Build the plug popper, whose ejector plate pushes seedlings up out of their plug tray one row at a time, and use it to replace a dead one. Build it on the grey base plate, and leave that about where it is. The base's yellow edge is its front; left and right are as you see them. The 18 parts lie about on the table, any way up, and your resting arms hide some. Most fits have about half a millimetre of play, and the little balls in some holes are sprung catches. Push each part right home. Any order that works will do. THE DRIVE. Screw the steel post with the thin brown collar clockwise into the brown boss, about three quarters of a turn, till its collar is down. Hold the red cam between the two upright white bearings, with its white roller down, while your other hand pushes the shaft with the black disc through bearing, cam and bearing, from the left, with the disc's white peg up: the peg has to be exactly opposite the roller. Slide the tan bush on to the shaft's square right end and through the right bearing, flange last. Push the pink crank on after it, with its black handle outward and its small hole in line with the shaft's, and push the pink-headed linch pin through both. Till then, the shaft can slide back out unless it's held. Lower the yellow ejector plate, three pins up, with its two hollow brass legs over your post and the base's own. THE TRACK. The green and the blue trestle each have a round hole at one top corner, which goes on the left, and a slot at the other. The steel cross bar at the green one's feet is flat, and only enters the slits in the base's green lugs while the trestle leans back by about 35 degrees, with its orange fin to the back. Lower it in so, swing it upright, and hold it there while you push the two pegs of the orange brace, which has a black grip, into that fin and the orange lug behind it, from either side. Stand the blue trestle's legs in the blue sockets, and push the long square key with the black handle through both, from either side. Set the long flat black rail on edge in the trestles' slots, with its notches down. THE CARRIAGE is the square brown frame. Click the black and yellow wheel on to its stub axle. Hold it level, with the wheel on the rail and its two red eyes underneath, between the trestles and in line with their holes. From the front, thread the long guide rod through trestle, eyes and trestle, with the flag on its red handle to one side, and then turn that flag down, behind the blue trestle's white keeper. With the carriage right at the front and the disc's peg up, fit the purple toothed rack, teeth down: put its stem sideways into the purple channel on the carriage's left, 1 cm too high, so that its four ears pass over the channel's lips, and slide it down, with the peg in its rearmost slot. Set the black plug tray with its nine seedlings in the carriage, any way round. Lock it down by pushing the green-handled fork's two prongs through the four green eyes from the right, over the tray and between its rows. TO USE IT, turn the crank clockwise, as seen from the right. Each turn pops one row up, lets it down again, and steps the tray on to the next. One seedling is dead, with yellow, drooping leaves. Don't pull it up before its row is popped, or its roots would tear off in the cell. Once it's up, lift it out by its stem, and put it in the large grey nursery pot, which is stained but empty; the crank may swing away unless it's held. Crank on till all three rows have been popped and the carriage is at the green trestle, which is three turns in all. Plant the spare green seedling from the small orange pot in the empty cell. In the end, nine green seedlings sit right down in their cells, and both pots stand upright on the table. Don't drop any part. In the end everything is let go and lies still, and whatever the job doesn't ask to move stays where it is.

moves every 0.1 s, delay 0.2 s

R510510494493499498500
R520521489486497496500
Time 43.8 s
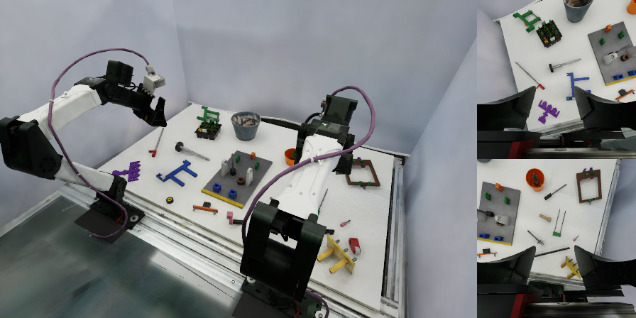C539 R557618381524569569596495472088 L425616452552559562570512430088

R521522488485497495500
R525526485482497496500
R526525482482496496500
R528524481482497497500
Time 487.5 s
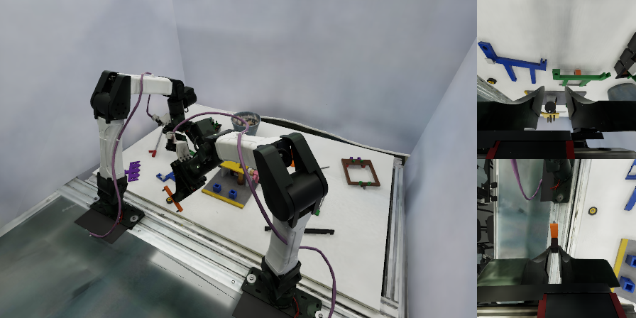C539 R451639372421562495530544585014 L446655459500600498547502588048

L497497503503499502500
L498496502
L498496502
L498496502
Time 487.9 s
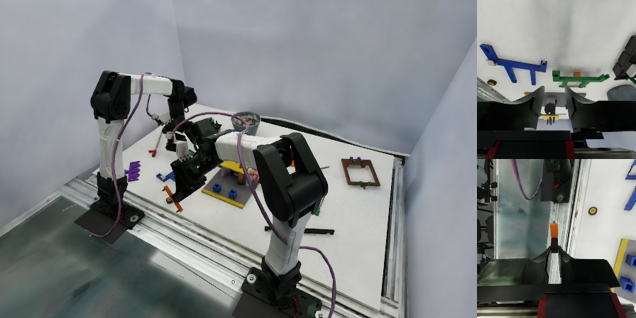C539 R451639372421562495530544585014 L446655460498600499547502588048

L499496502
L499496502
L498496502
L498496502
L499496502
L499496502
L500504505504500501500
L501511508505501501500
L501511508505501501500
L500515505503501501500
L500516504
L499517502
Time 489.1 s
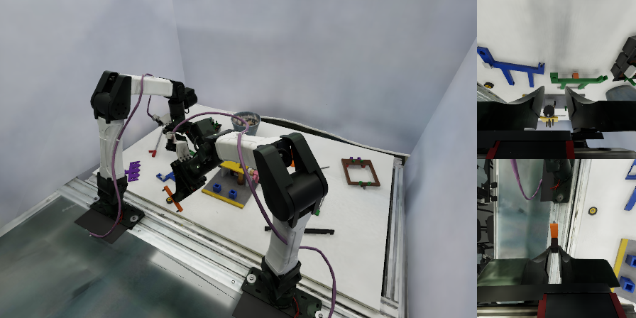C539 R451639372421562495530544585014 L446656461498600502547499588048

L498517501
L498517502
L498516501
L497516500499500503500
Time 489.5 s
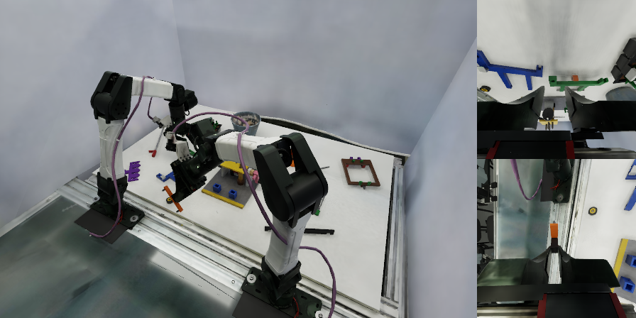C539 R451639372421562495530544585014 L446659461499600503547498588048

L496517499498500504500
L495518498498500504500
L495518498498500504500
L495516498498500503500
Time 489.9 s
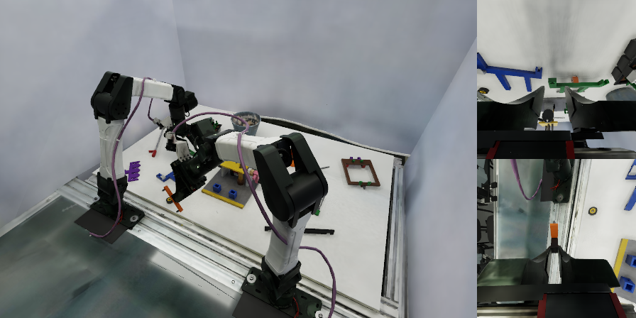C539 R451639372421562495530544585014 L446660462499600503547498588048

L496513499498500503500
L497512499498500503500
L496512499498500503500
L496512499498500503500
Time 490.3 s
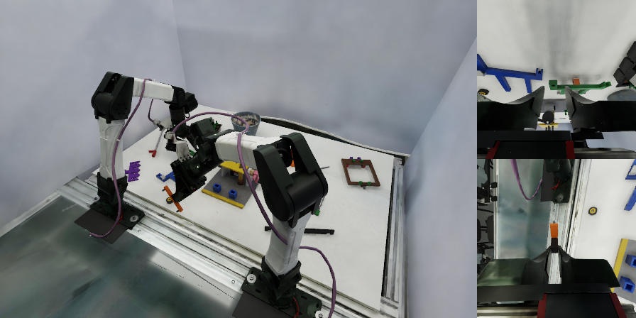C539 R451639372421562495530544585014 L446662461498600503547498588048

L496512499498500503500
L496511499498500503500
L496512499498500503500
L497511499498500503500
L496511499498500503500
L496511499499500503500
L496511499499500503500
L496511499499500503500
L496511499498500503500
L496511499498500503500
L497510499498500503500
L497508499
L497507499
L497507499
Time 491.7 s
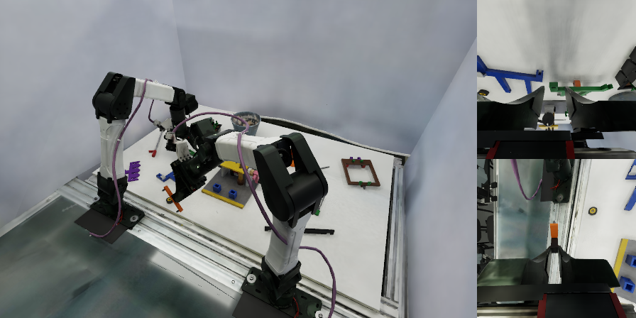C539 R451639372421562495530544585014 L446663461497600502547499588048

L498507499
L498507499
L498507499
L498507499
L498507499
L498506499
L498504499
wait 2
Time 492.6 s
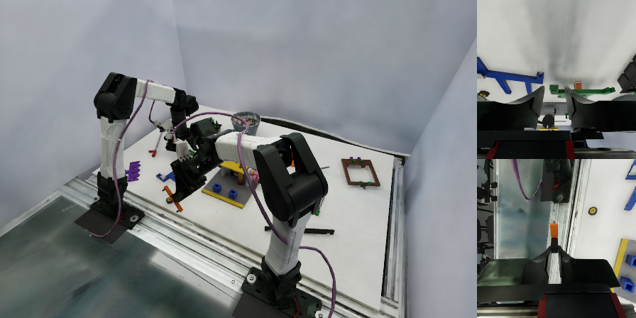C539 R451639372421562495530544585014 L445665461495600501547501588048

L500500499500500500460
L500500499500500500460
L500500499500500500464
L500500499500500499483
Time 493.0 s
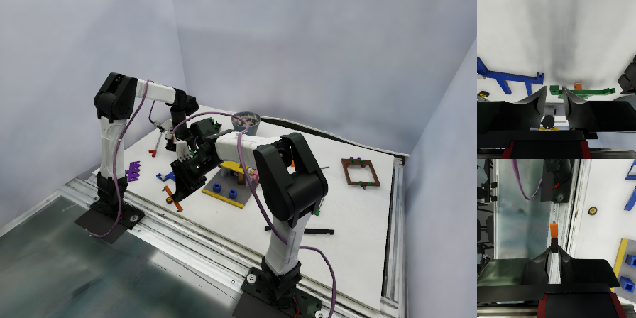C539 R451639372421562495530544585014 L445665461495600501547501588027

L500500499500500500483
L500500499500500500483
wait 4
R508499508500505496490 L498485499502501501490
R517498517500510492490 L496470499504502503490
R522497522499513489490 L495462499504503504490
R527493532500516487490 L499448502509505504490
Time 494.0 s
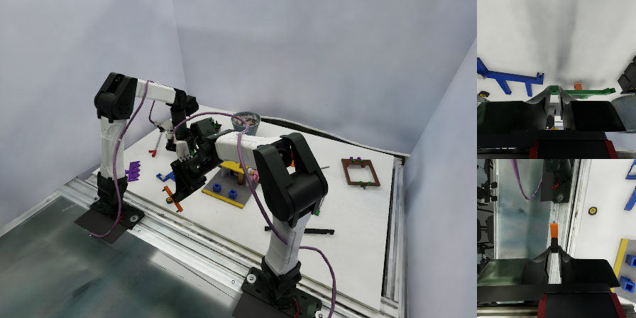C539 R452639372422562496530544584014 L445665461495600501547501588018

R529492536501518487490 L506439507513508501490
R531495536500518486490 L510435510516509499490
R534499536499519485490 L514434510517512498490
R537500536499519485490 L514436509517513499490
